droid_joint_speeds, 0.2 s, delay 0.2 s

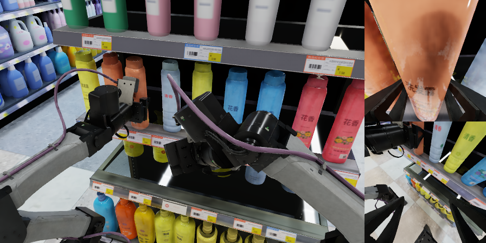R joints 78 57 85 -72 30 21, 127 -29 379, 61 52 -60, 68 -73 6, 84. L joints -11 47 47 -4 -11 0, 326 200 373, 100 0 -8, 0 -100 -1, 58. Camera -325 -160 765, 80 26 -55, 31 -95 0

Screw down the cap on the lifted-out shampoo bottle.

[0.00, 0.00, 0.00, 0.00, 0.00, 0.00, 0.05, 0.02, 0.00, 0.00, 0.01, 0.02, 0.00, 0.80]
